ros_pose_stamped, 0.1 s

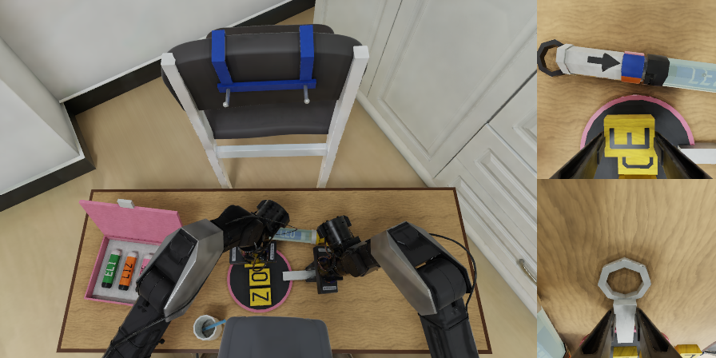R 322 -83 313, -2 45 -89, -100 -7 -1, 22. L 353 58 338, -2 0 -100, 6 -100 -1, 51. Camera 160 -1 1276, 41 3 -91, 2 -100 -2
right_pose: {position: {x: 0.3218, y: -0.0828, z: 0.3129}, orientation: {x: -0.711, y: 0.663, z: 0.168, w: 0.163}}
right_gripper: {position: 0.0221}
left_pose: {position: {x: 0.3527, y: 0.0578, z: 0.3384}, orientation: {x: -0.999, y: -0.032, z: 0.008, w: 0.002}}
left_gripper: {position: 0.0515}

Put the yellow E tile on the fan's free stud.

right_pose: {position: {x: 0.3200, y: -0.0876, z: 0.3070}, orientation: {x: -0.711, y: 0.666, z: 0.163, w: 0.155}}
right_gripper: {position: 0.0088}
left_pose: {position: {x: 0.3524, y: 0.0508, z: 0.3318}, orientation: {x: -0.999, y: -0.032, z: 0.008, w: 0.002}}
left_gripper: {position: 0.0364}
